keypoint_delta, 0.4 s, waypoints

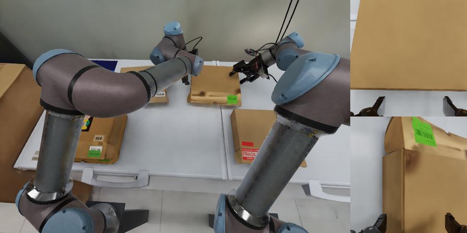R 321 679 631, -59 81 7, -80 -59 8, 88. L 59 699 656, 25 97 -2, -10 0 -100, 88. Camera 750, -2 87 50, 100 2 0

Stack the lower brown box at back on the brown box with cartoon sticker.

R488511500498500499498499500 L511508498499500500499500500
